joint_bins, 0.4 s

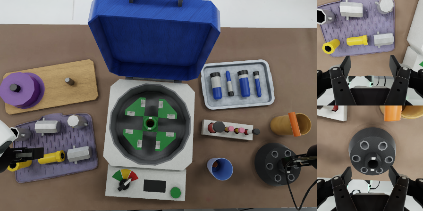R joints 39 -29 -43 -139 -20 102 5, 362 -464 155, -22 -2 -97, 9 -100 0, 75. L joints 23 -33 -27 -129 -14 99 2, 401 358 272, 0 0 -100, 7 -100 0, 68. Camera 444 9 851, 16 -2 -99, 0 -100 2

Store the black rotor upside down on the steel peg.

111 136 141 127 138 131 119 216 128 128 128 128 128 128 128 198
